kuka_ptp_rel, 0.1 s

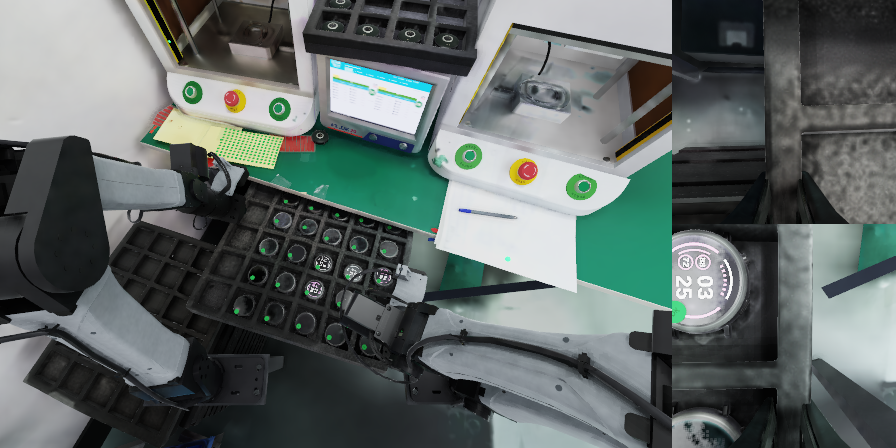R joints 62 80 17 -25 23 78, 126 -129 -33, 36 -14 -92, -29 -96 4, 15. L joints 7 111 51 -9 12 22, 372 245 -35, 36 -16 -92, -29 -96 5, 15. Camera 52 2 569, 42 0 -91, 0 -100 0

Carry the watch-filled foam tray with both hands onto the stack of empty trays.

R: PTP_REL {A1 0.04, A2 -0.08, A3 -0.03, A4 -0.07, A5 0.00, A6 0.04}
R: GRIP(0.0)
L: PTP_REL {A1 -0.08, A2 -0.03, A3 -0.01, A4 -0.01, A5 -0.03, A6 -0.08}
L: GRIP(0.0)
